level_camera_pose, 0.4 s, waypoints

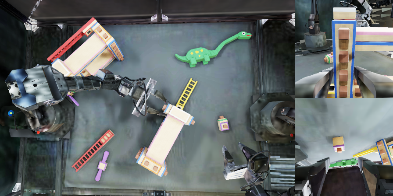R 275 770 -105, -21 63 74, -98 -13 -16, 53. L 29 750 36, 88 3 -47, -47 -1 -88, 31. Camera 862, -6 99 10, 100 6 0
R569693224479563574402487484053 L507688259588503453453499412031

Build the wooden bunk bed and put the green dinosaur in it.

R569706232483549585402499481054 L507688259588504453453499412000
